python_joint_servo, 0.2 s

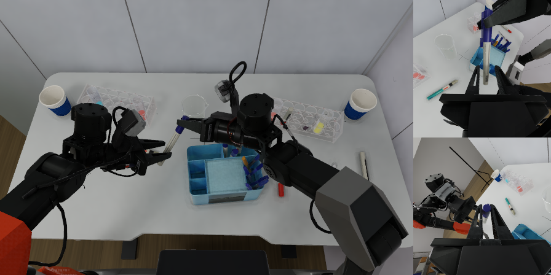R joints 37 112 -77 -21 33 40, 337 56 271, 31 93 -18, 63 -34 -70, 15. L joints -21 92 -68 14 -40 9, 290 105 223, 35 -81 -47, -83 -51 24, 32. Camera 5 -5 853, 45 1 -89, 1 -100 -1
right.servo_j([0.654, 1.955, -1.347, -0.366, 0.568, 0.703])
right.gripper.move(0.015)
left.servo_j([-0.369, 1.611, -1.183, 0.247, -0.694, 0.165])
left.gripper.move(0.032)

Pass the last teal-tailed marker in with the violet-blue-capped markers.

right.servo_j([0.634, 1.951, -1.367, -0.318, 0.590, 0.664])
right.gripper.move(0.000)
left.servo_j([-0.292, 1.664, -1.354, 0.539, -0.724, 0.409])
